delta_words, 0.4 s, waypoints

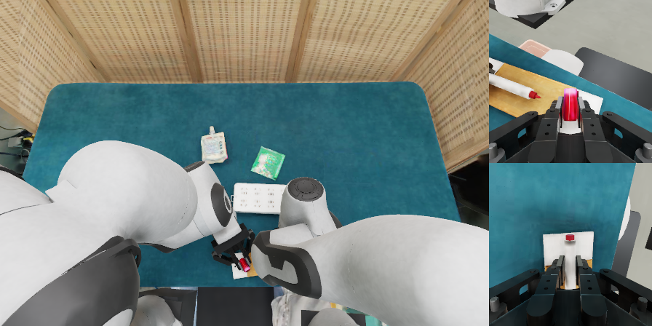R 129 826 49, 4 95 -32, 15 -32 -94, 13. L -7 827 28, 36 70 -61, -86 0 -51, 16. Camera 854, 0 93 37, 100 0 0

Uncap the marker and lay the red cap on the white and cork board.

R up 1 near 2 tipaway 3 tipright 1 open 19 L left 2 down 1 near 1 tipaway 0 open 17
